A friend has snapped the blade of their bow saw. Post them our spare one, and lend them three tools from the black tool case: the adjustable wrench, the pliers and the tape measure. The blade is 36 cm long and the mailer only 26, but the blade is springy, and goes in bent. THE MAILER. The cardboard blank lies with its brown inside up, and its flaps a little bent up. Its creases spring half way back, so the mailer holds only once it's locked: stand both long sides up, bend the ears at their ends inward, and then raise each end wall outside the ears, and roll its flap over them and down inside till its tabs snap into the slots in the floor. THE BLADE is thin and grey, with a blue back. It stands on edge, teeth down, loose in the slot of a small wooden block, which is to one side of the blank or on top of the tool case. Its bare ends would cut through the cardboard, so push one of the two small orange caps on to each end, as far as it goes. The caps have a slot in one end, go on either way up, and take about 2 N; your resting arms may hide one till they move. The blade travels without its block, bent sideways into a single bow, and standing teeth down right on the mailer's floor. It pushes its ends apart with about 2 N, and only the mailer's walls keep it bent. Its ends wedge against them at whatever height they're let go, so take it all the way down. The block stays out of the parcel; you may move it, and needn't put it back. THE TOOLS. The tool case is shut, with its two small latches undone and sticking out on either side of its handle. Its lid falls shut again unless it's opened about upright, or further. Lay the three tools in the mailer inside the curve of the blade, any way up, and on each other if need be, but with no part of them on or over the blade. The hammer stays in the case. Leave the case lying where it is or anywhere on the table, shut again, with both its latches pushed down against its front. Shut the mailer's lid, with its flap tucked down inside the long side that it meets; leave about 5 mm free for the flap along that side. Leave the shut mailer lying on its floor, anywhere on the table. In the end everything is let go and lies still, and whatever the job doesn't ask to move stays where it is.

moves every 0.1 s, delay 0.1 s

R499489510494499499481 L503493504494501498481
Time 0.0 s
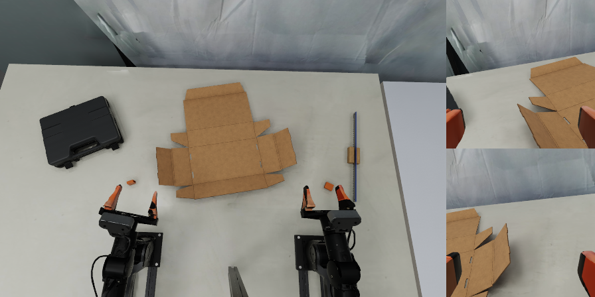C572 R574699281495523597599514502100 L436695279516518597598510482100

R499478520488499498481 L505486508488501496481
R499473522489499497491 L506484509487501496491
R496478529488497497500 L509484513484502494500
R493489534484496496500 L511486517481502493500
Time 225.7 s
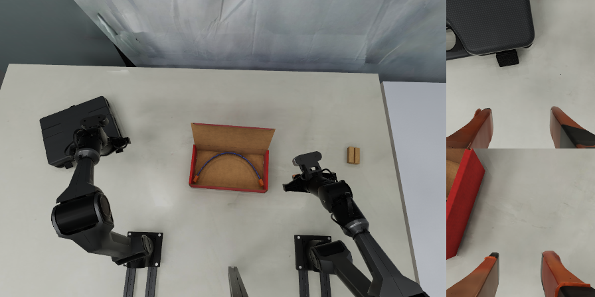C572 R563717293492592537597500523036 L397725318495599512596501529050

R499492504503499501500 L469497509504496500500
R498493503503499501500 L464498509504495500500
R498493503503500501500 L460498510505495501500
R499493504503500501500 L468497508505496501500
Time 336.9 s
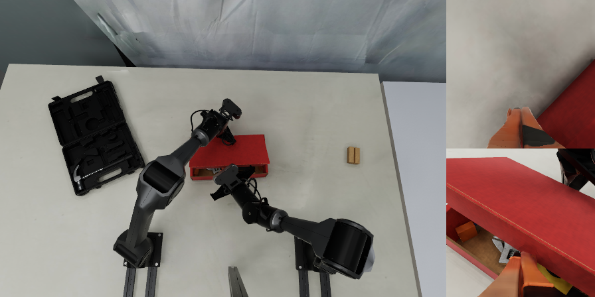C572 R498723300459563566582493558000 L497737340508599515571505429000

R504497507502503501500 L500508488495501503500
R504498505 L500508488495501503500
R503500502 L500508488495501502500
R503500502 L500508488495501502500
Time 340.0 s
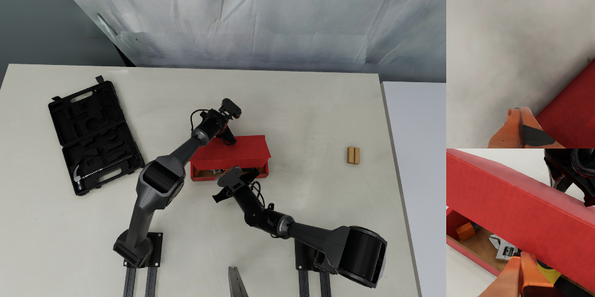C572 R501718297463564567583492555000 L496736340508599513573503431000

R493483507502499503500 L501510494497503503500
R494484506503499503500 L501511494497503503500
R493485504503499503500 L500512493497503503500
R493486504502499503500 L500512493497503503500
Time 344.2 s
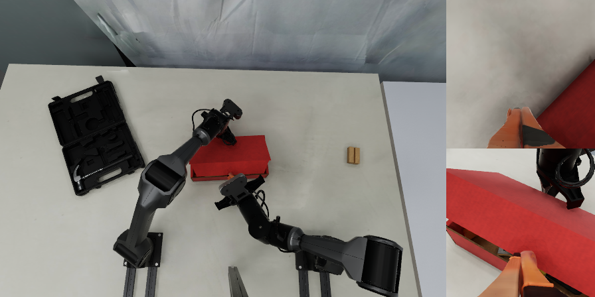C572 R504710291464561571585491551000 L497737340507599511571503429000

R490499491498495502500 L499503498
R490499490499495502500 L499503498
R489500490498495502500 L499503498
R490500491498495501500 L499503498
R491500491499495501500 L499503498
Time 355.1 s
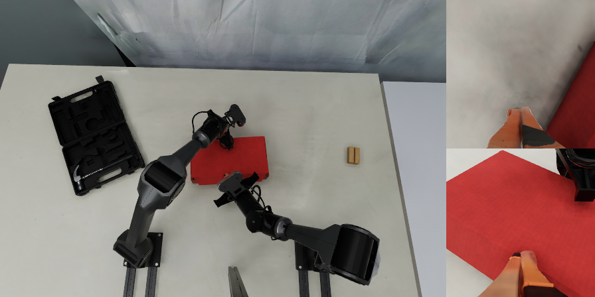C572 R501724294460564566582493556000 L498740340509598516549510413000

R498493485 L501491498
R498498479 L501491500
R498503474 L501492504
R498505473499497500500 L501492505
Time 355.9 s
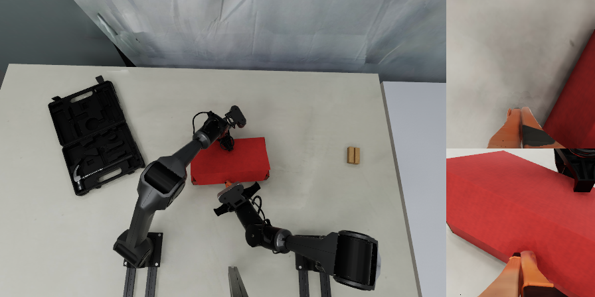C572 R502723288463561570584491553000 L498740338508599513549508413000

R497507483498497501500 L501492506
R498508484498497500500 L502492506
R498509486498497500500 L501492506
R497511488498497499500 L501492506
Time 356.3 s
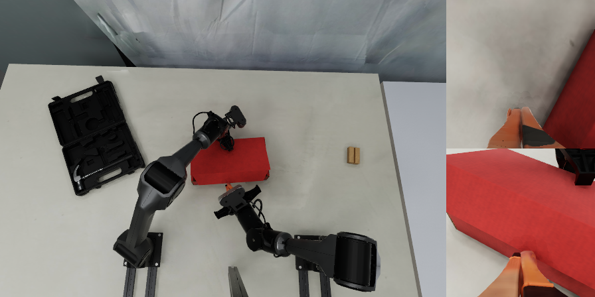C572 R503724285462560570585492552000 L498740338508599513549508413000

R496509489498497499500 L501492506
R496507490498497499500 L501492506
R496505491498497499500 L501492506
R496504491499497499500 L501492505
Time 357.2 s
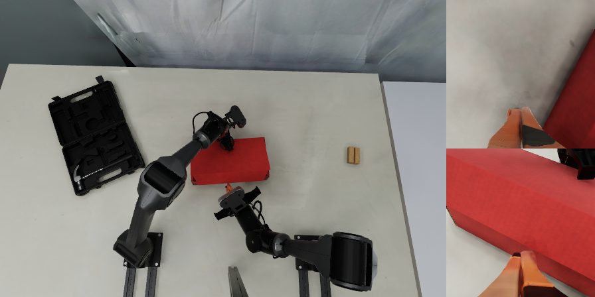C572 R503725285462560571585492552000 L498740338508599513549508413000

R496504490498496499500 L501493505
R497504490498496499500 L501493505
R497504491498497499500 L501494505
R497504491498497499500 L501494505
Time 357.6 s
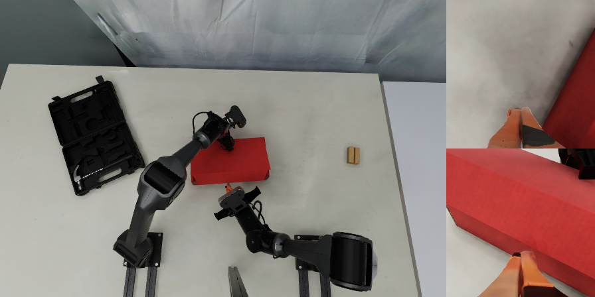C572 R503725285462560571585492552000 L498739338508599513549507413000

R496504491498496499500 L501494505
R496504491498497499500 L501495505
R496504490498497499500 L501495505
R496504490498496499500 L501496504
R496504491498497499500 L500496504
R497504491498497499500 L500497504
R497504491498497499500 L500497504
R497504491498497499500 L500497504
R496504491498497499500 L500497504
R496504491498497499500 L500497504
R497504491498497499500 L500497504
R497504491498497499500 L500497504
R497504491498497499500 L500497504
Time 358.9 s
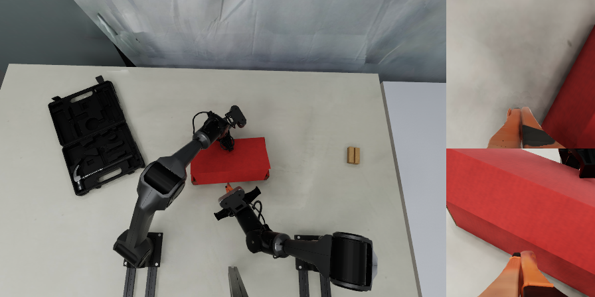C572 R503725285462560571585492552000 L498739337508599513549507413000

R497504491498497499500 L500498504
R497504491498497499500 L500498503
R497504493498497499500 L500499503
R498504494 L499499503
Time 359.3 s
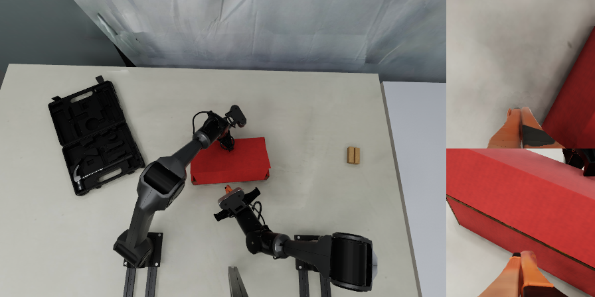C572 R502725283462560570584492553000 L499738338508599513549508413000

R499503496 L499499503
R499502497 L499500502
R499502497 L499500502
R499502497 L499500503
R499502497 L499500502
R499502497 L499500502
R499502497 L499500502
R499502497 L499500502
R499502497 L499500502
R499502497 L499500502
R499501498
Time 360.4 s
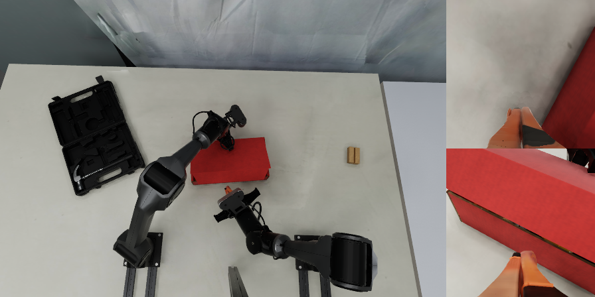C572 R502726283461561569584492554000 L499738338508599514549508413000

hold
hold
hold
hold
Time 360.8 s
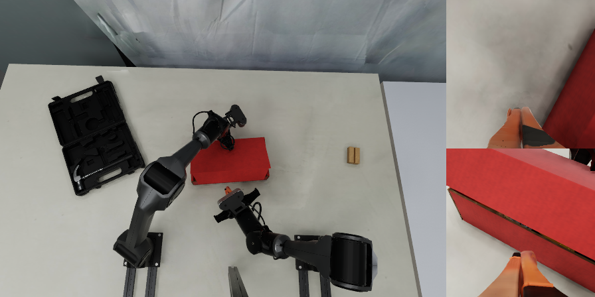C572 R502726283461562569584492554000 L499738338509599514549508413000

R500499507
R501498515
R500498520
R498497520
R496496514
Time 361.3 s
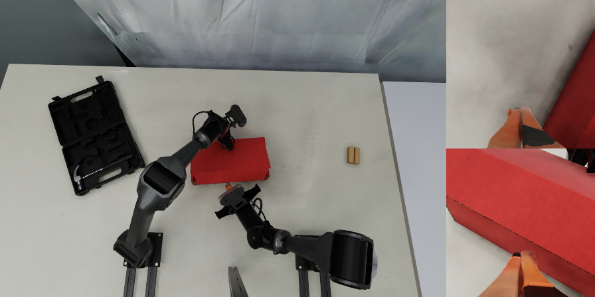C572 R503727286461562568583492555000 L499738338509599514549508413000

R496496513
R496497513
R496498513
R496498510
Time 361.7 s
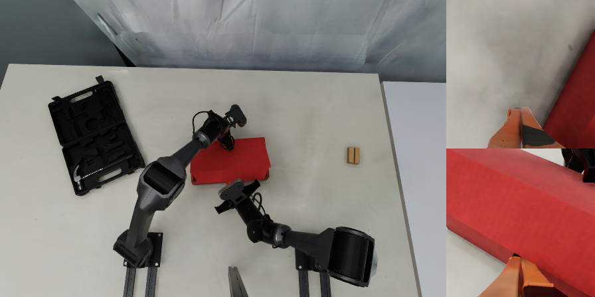C572 R502726290461563567583492555000 L499738338509599514549508413000

R497497511
R497496513
R497495515
R498494514502502502500
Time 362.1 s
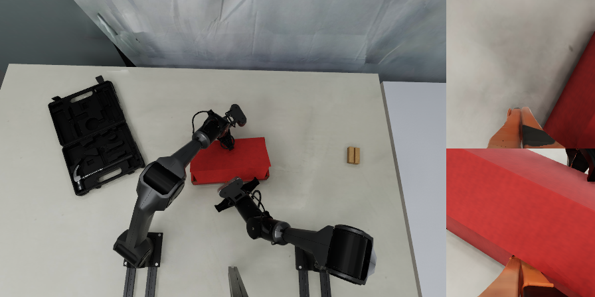C572 R502727291460564566582492557000 L499737339509598515549508413000

R498493512502502502500 L500502499
R498493511502503502500 L500502499
R498493510503503502500 L499502499
R499493510503503502500 L500502499
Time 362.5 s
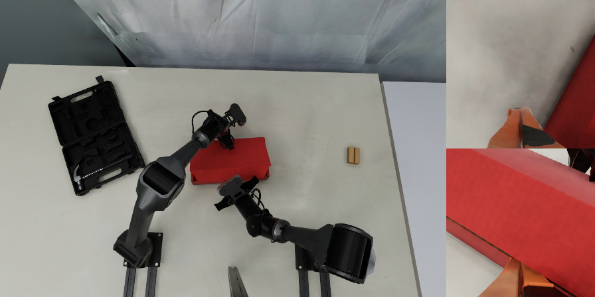C572 R502728292460564565582492557000 L499737339509598515550509414000

R499493510503503502500 L499503499
R499493510503503502500 L499503499
R499493510503503502500 L500503498
R499493510503503502500 L500503498
R499493510503503502500 L499502499
R499493509503502502500 L499503498
R500493508502502502500 L500503498
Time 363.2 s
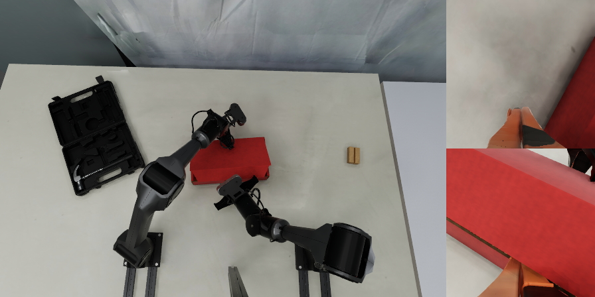C572 R501727293461564566582492557000 L499737339510598516550509414000

R500494506 L500504497
R500495505 L500504497
R500495505 L500504497
R500495505 L500504496
R500496504 L500504496
R501496504 L500505496
R501496504 L500505496
R501496504 L500505496
R501496504 L500505496
R501496504 L500505496
R501496503 L500504496
R501497503 L500504497
R500497503 L500504497
R501497503 L500504497
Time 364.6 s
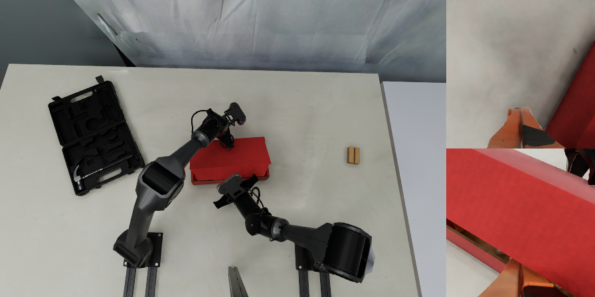C572 R501727294460563567582492556000 L499736340510598516551509414000

R501497503 L500504497
R501497502 L500504497
R501497502 L500504497
R501497502 L500504497
R501497502 L500504497
R501497502 L500504497
R501498502 L501504498
R500497502 L501503498
R500497502 L501503498
R500498502 L501503498
R501498502 L501504498
R501498489 L501504498
R502498477 L501503498
R503498467 L501503496500505502500
R503503464 L501502494501508503500
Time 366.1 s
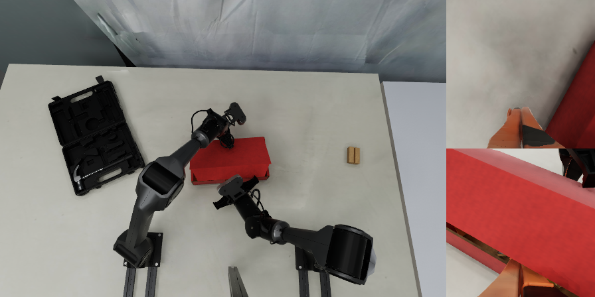C572 R501724292461561569584493553000 L499737340510598516550509414000

R503507466498497498500 L501500494502509503500
R503509475493498503500 L501498495504511503500
R503508483488499508500 L501495495506514503500
R503508487484501513500 L501493495507516504500
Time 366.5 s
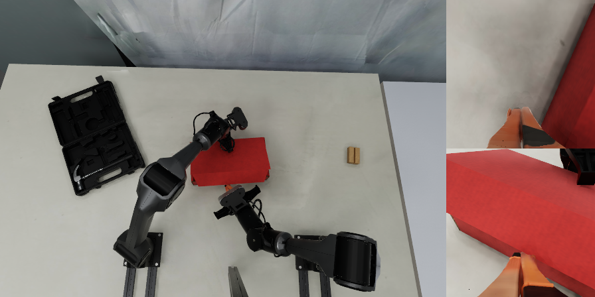C572 R502724285459560568585499552000 L499738337508598516539512409000

R503508488483501514500 L501494494506516504500
R503507489483501515500 L501496494506516504500
R503507490483501515500 L501497493506517504500
R503506490482501515500 L500498495504512503500
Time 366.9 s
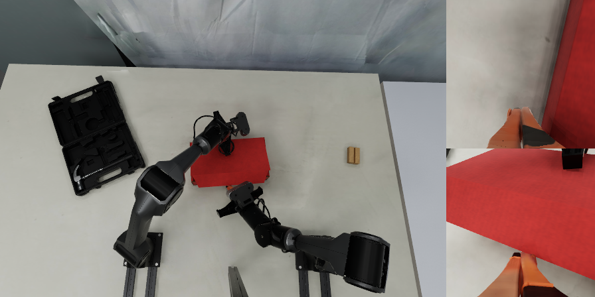C572 R503724284452563561586520548000 L500736336508597521524518405000

R503505490483501515500 L499499496502507503500
R504505491483501515500 L498501497500502502500
R504505491483501515500 L497501497
R504505491482502515500 L497501497
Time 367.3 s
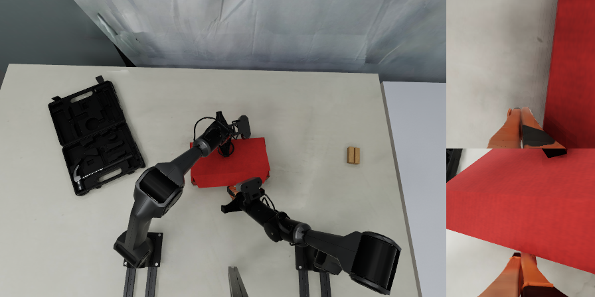C572 R504724283442562552581544539000 L501735335508597523517522404000

R504505490482502515500 L497501498
R506506493481505505500 L497501498
R507507495480507496500 L497501498
R507508495481505487500 L497501498
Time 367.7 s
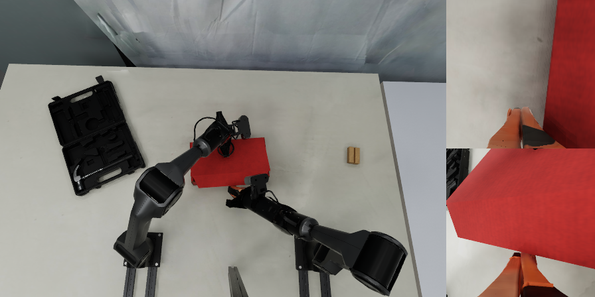C572 R504723283436563543576561523000 L501735335508597523516522404000

R507508495483503482500 L497501498
R507508495488501485500 L497501498
R507507495493500490500 L498501498
R506507494496500495500 L499501498
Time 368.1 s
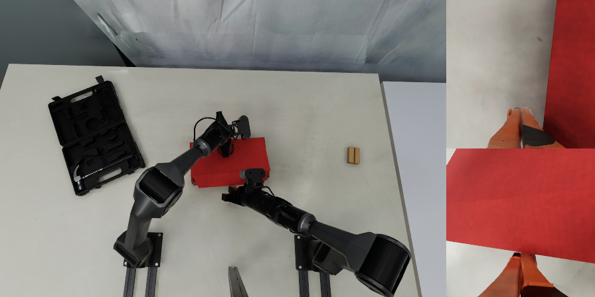C572 R505723283446576537584553513000 L501735335508597524516522404000

R505507494497499496500 L499501499
R505507495497499497500 L499501499
R505507495497499496500 L499501499
R505507494497499497500 L499501499
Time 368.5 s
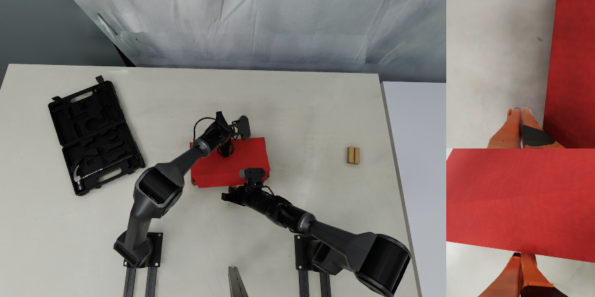C572 R505723283446576536584553513000 L501735335508597524516522404000

R505507494497499497500 L499501499
R505507494498499497500 L499501499
R505507494498499497500 L499501499
R505507494498499497500
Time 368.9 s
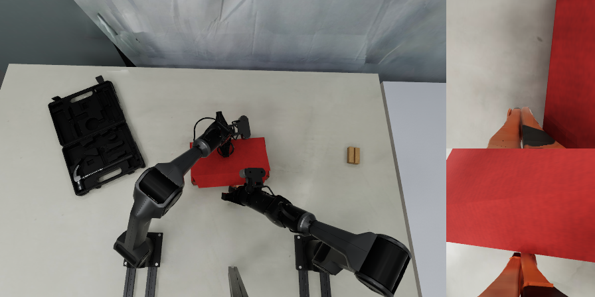C572 R505723283446576536584553512000 L501735335508597524516522404000

R505507494498499497500
R505507494498499496500
R505509495498499496500
R505511497498499497500
R504512499498500497500
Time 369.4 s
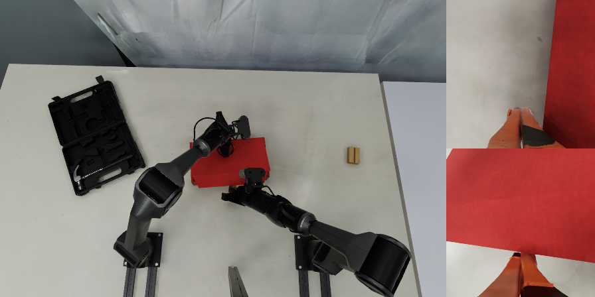C572 R505723283446576536584553513000 L501735335508597524516522404000

R504513502498500496500
R504513505499500496500
R503512507499500497500
R501509509500501497500
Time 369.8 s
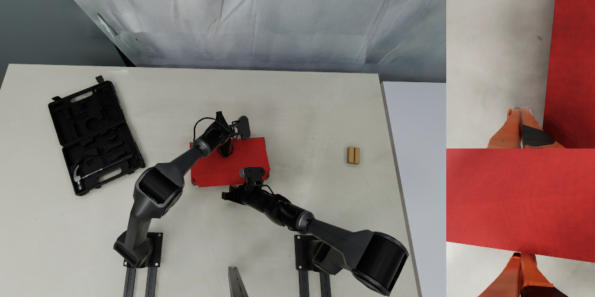C572 R506725285448577536585551513000 L500735335507597524515522404000

R500507511
R499503513
R499500515501501498500
R499498516
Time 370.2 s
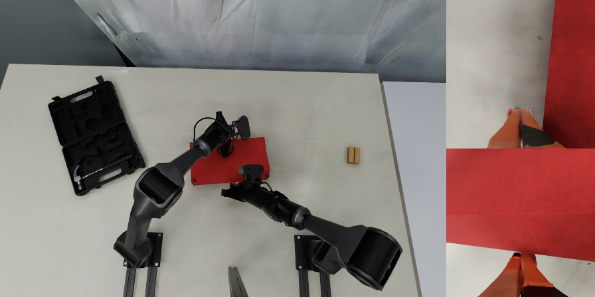C572 R506727287450579536586549512000 L500735335507597524515522404000

R498496516502501499500
R497497510
R497501507
R497501508501499499500
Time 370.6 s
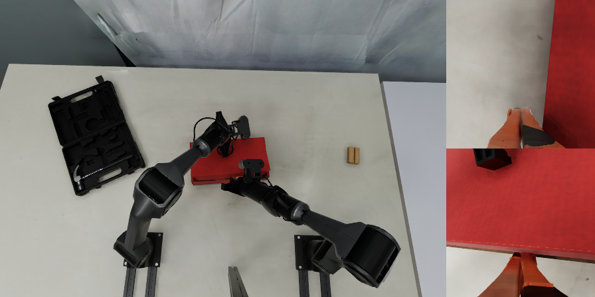C572 R506726292452579538587548511000 L500735335507597524515522404000

R497500509
R497500509502499499500
R497500510
R497500508
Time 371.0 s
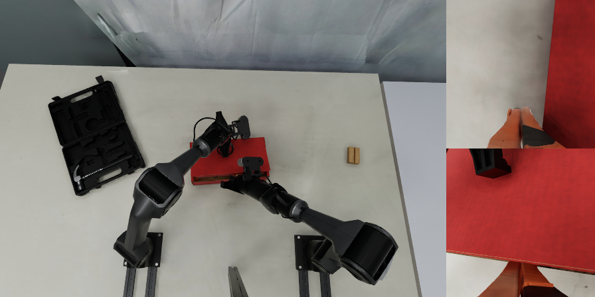C572 R506726294452579539587547512000 L500735335507597524515522404000

R497500505
R498500503
R498500503
R497500503
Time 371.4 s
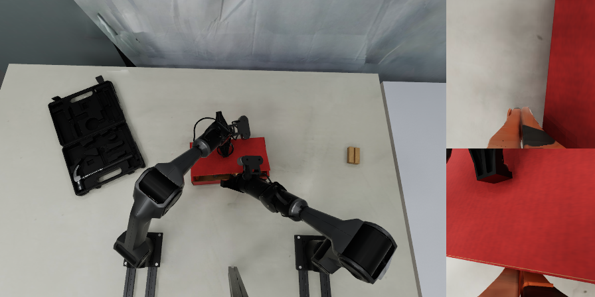C572 R506726295452579539587547513000 L500735335507597524515522404000

R497500503
R498500503
R497500503
R497500503
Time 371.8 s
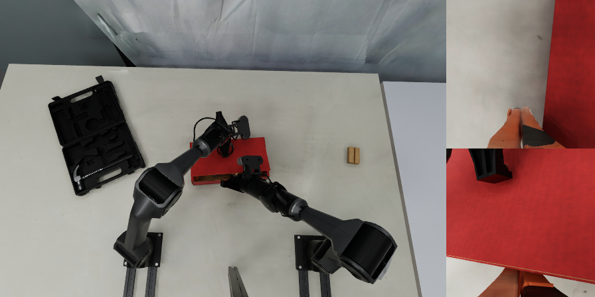C572 R506726295452579539587547513000 L500735335507597524515522404000

R498500503
R497500503
R497500503
R497500503
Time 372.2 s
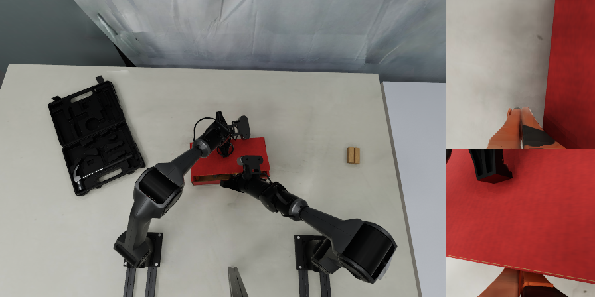C572 R506726295452579539587547513000 L500735335507597524515522404000

R497499502 L500500501504500499500
R497499501 L501500503507500497500
R498499498 L502500504509500496500
R498498496500500502500 L503500504510501497500
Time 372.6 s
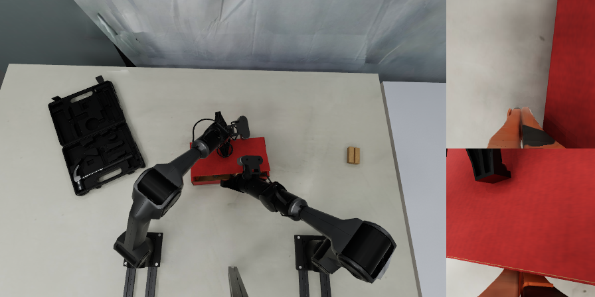C572 R506727294453579539588546513000 L500735335509596527518525405000

R497497494 L503501504510502498500
R497496492 L504502504510503498500
R496494491500499503500 L504502504509503498500
R496494490 L503503504508503498500
